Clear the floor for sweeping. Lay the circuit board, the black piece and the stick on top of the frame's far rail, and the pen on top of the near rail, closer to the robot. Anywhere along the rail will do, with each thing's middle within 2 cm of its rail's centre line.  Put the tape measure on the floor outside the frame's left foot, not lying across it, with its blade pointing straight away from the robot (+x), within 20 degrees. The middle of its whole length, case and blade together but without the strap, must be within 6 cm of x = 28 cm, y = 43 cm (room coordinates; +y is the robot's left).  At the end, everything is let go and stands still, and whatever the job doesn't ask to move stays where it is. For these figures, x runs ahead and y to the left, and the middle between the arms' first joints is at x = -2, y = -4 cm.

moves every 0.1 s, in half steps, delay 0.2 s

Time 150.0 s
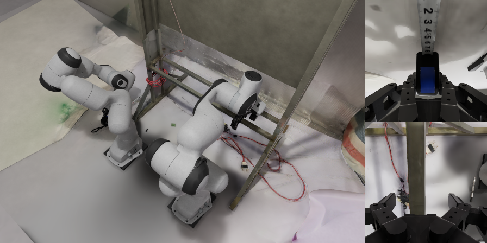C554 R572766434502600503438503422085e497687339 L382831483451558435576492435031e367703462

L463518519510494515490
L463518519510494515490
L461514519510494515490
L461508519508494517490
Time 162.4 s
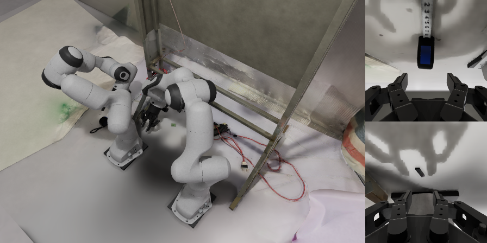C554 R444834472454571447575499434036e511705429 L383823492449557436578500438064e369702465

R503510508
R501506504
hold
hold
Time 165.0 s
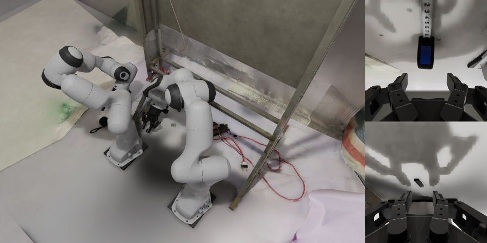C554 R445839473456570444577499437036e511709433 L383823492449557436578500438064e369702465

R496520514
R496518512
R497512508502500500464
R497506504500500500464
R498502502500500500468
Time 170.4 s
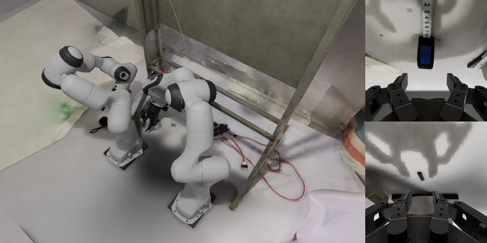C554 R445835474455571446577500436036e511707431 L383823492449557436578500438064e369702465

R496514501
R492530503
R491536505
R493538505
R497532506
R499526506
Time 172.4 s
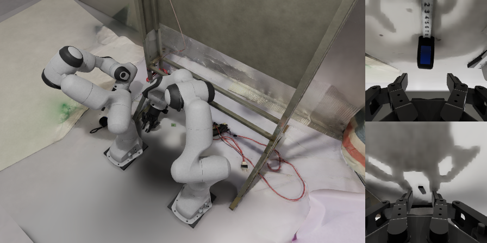C554 R444842475456571446577500437027e510711434 L383823492449557436578500438064e369702465

R498498498500502500488
R496498497500502500494
R496498497500502500494
R496498497500502500494
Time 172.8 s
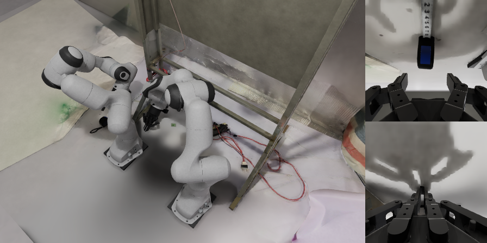C554 R445842475456571446577500436006e510711434 L383823492449557436578500438064e369702465

R496498497
R496498497
R496498497
R496498497
R496492497
R496486497
R496466497
R499446496
R499448496
R501456492
R504468486
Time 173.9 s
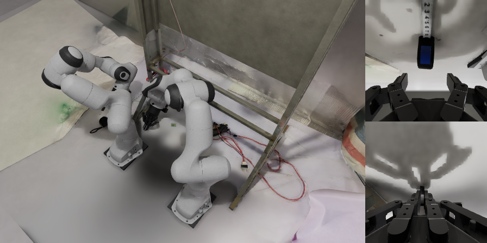C554 R444840476456572447577501437006e510710433 L383823492449557436578500438064e369702465

R506476485494502501494
R504480482494502501494
R506482487494500501494
R505484491
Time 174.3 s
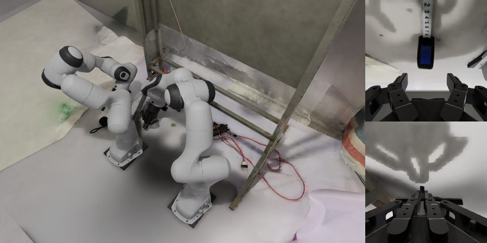C554 R443837476456573448577501436006e510708431 L383823492449557436578500438064e369702465

R504488497
R504494501
hold
hold
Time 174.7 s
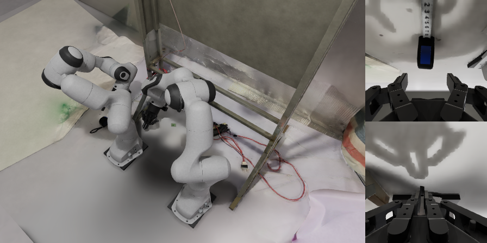C554 R444835474456572446577500436006e511707431 L383823492449557436578500438064e369702465

hold
R496502501
R498502502
R498504502
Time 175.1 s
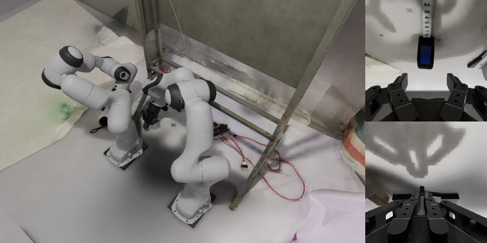C554 R444835474455571446577500436006e511707430 L383823492449557436578500438064e369702465

R500504502
R500504502
R500504502
R500504502
R502500488498506502494
R503496474496514503494
R507490450493524505494
R513484435493530505494
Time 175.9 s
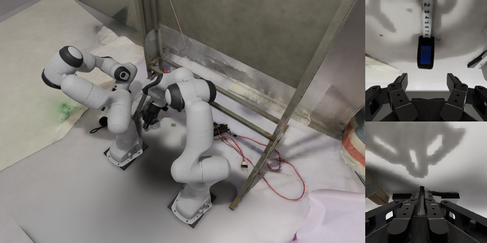C554 R444835474454570446576499435006e511706430 L383823492449557436578500438064e369702465

R521478420496536503494
R526472409496540501494
R526474425500532500494
R531470421501536496494
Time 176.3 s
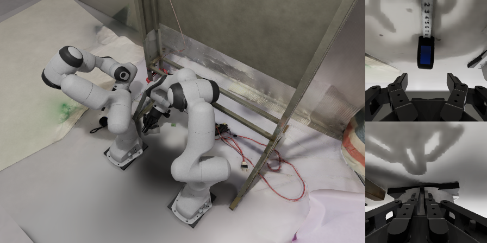C554 R443833465443564448565497424006e514702427 L383823492449557436578500438064e369702465

R531466421501540494494
R526474439503530494494
R532464440505534491494
R531454446506540489494
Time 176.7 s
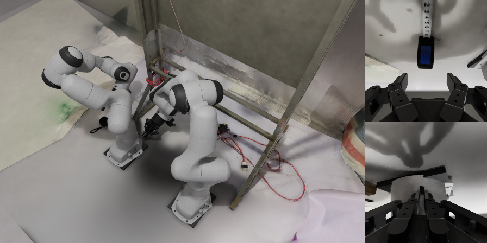C554 R445829454432560457549493413006e516694418 L383823492449557436578500438064e369702465

R538434457506546487494
R549416466506548485494
R564394490508550483494
R573378510508552483494
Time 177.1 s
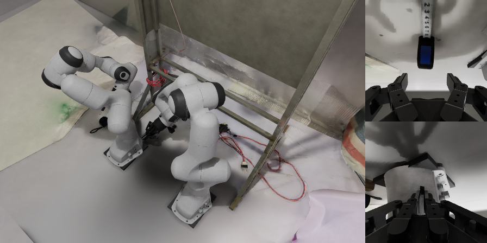C554 R446823448426560470531491405006e516686404 L383823492449557436578500438064e369702465

R581366527508552487494
R582360533507550491494
R584358537509548495494
R584360539508546497494
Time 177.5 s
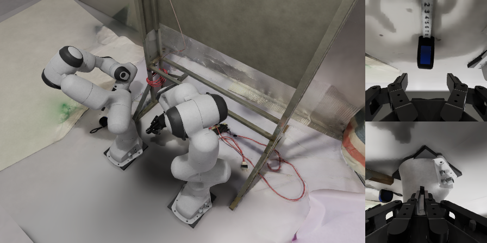C554 R454807451425566490506491401006e514679379 L383823492449557436578500438064e369702465

R586364538506542497494
R586368534504540497494
R589372532504540497494
R589374532504538499494
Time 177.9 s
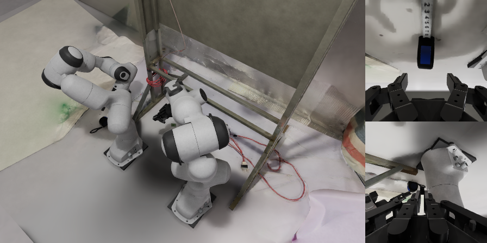C554 R466787460426567510482495402006e512679356 L383823492449557436578500438064e369702465

R591378530504538499494
R593380532504538499494e465538417
R598382537504540499494e462534436
R602386540502540498494
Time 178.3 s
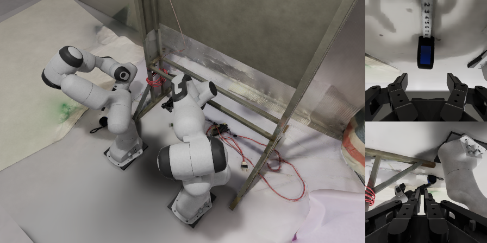C554 R479770467431567526462497407006e509683341 L383823492449557436578500438064e369702465

R608394540503542496494
R614402541500542498494
R608422538500538498494
R602442538498534498494
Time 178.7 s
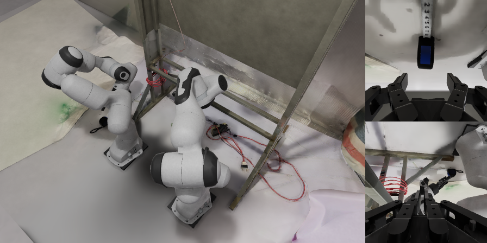C554 R494754475439567542443499418006e504687335 L383823492449557436578500438064e369702465

R596456537498532498494
R569470527498524498494
R571480530499524496494
R578486535497524496494
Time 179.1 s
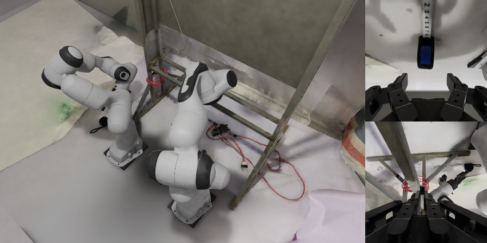C554 R508746480447567552429499429006e500688336 L383823492449557436578500438064e369702465

R592490540497528496494
R574490534499522496494
R578496535499522496494
R582500535497524496494
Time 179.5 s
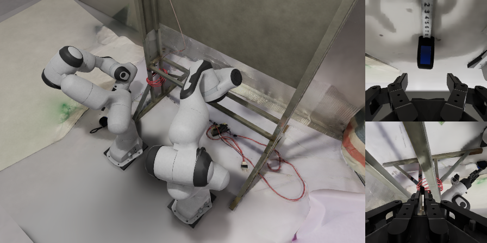C554 R518744483454568557421499438006e499687339 L383823492449557436578500438064e369702465

R586502536497526496494
R574500532497522496494
R563506528499518496494
R551512525499516496494
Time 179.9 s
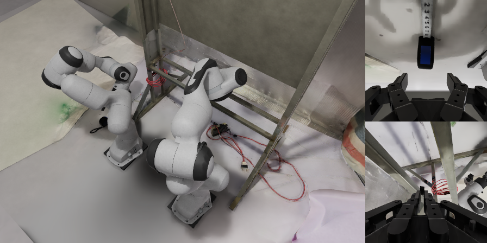C554 R529745487462569561415499448006e500685344 L383823492449557436578500438064e369702465

R544516522499514496494
R538514519499512496494
R532512518499510496494
R528508518501508496494
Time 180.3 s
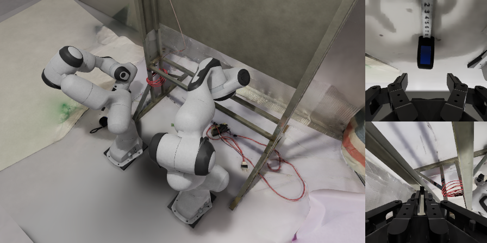C554 R536748489466570563411499454006e501683347 L383823492449557436578500438064e369702465

R526506516501508496494
R526504516501508496494
R526502516500508498494
R524502515500508498494
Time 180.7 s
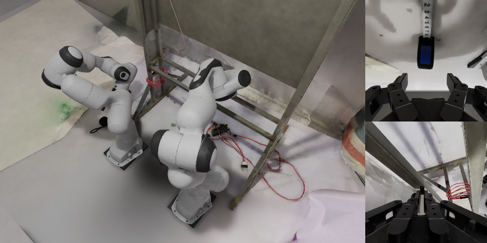C554 R539751490469571563410499457006e503682350 L383823492449557436578500438064e369702465

R518498515502506498494
R512496514
R510492513
R509490511
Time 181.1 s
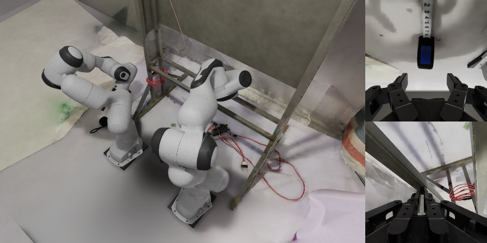C554 R541752491470572563409498458006e503682351 L383823492449557436578500438064e369702465

R509490511
R509490511
R505492511
R503496508
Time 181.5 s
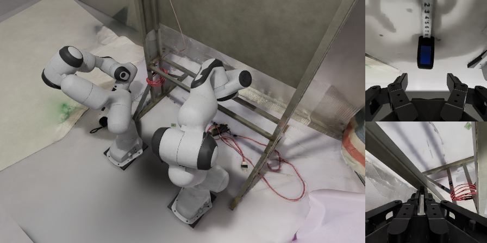C554 R541752491471571563409499459006e503682351 L383823492449557436578500438064e369702465

R499498504
hold
hold
hold
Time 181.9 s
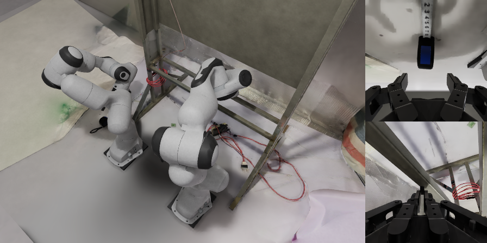C554 R542751492472571564408500460006e504681352 L383823492449557436578500438064e369702465

hold
R494504499
R492510497
R492512497
R495516495
R497516494
R497514494
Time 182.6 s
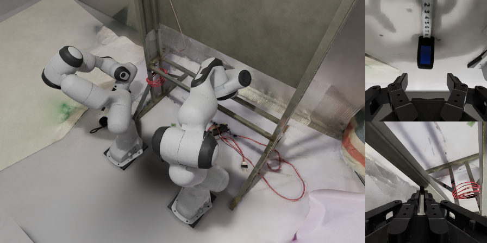C554 R542751493471571565408499460006e504681352 L383823492449557436578500438064e369702465

R499512494
R499510494
R499508494500498498517
R499508494500498498517
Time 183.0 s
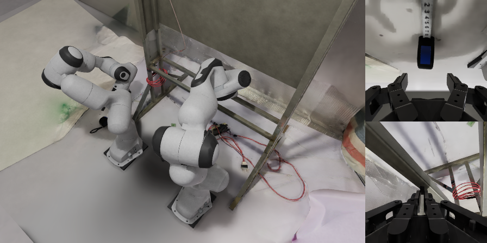C554 R541752493471571564408499460006e504681352 L383823492449557436578500438064e369702465

R499506494500498498515
R499504494500498498506
R501502496
R501500496
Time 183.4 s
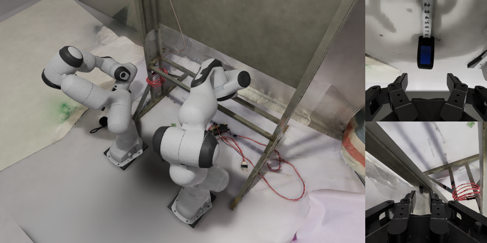C554 R541753493471571564408499460023e504681352 L383823492449557436578500438064e369702465

R501500496
R501500496
R501500496
R501500496
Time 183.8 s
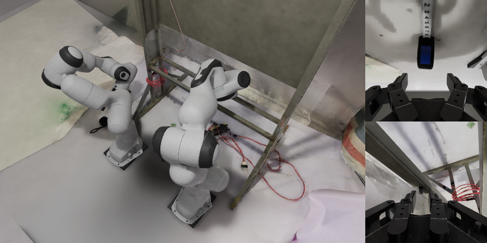C554 R541753493471571564409500460022e504681352 L383823492449557436578500438064e369702465

hold
R499488496
R497478496
R483460488500504500500
R468446480500506502500
R444452466502510502528
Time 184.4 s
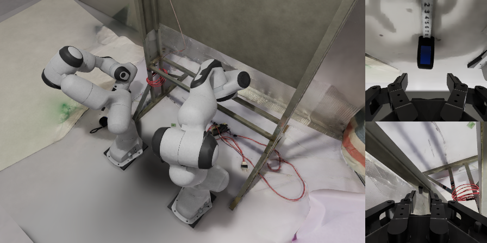C554 R541752492472571565408500460022e503682351 L383823492449557436578500438064e369702465

R422464451500510502528
R420480447500510502524
R417490445500514502515
R417496445501516504505
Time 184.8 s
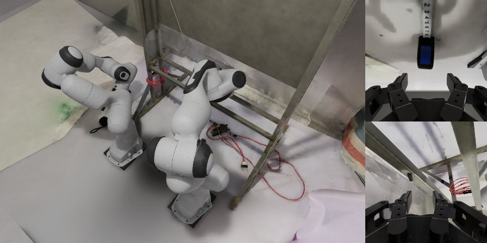C554 R535746489474569567407501463040e499685343 L383823492449557436578500438064e369702465

R412498446504518503500
R437498459504516503500
R437502461506516501500
R432506465506518503500
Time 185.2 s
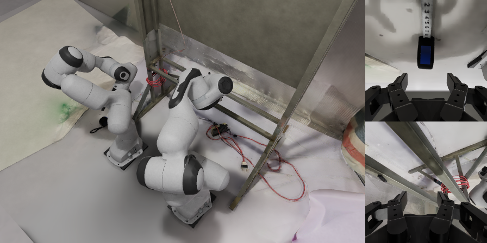C554 R522745482476568569405500468050e492693332 L383823492449557436578500438064e369702465

R420512463506520503500
R437510472504516501500
R437518474506518501500
R435528475506520501500
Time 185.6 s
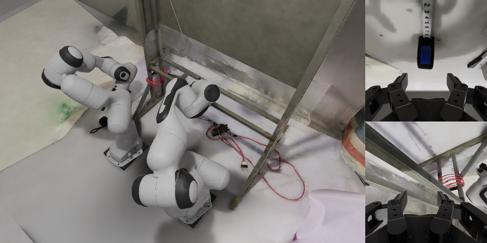C554 R512747478480566573403500474050e488702322 L383823492449557436578500438064e369702465

R425538476508522503500
R424554480506522503500
R430564483508522503500e480552469
R435572487506522503500e478540481
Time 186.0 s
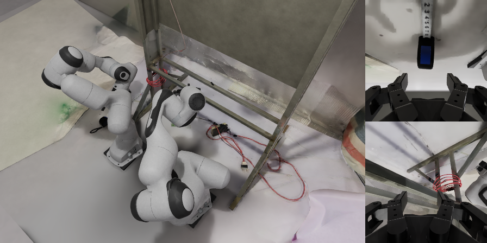C554 R502751474486563576402501482050e485710315 L383823492449557436578500438064e369702465

R449582489504520503500
R457586492504518503500
R461592493502518502500
R468570498500512502500
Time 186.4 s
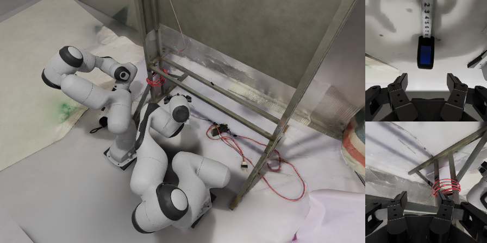C554 R494761472494560580400501492050e483716312 L383823492449557436578500438064e369702465

R472576498497510504500
R476584501497510506500
R478598501496510503500e447494548
R479576507496508501500e456488547
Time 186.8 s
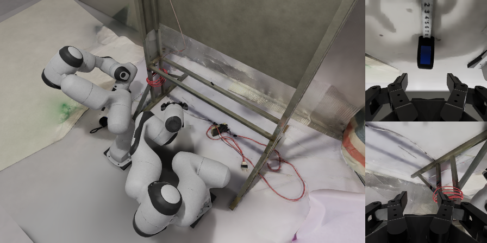C554 R491772470499558582400500498050e480717312 L383823492449557436578500438064e369702465

R478576511494506501500
R478582513494504503500
R480598514494504503500
R480578514
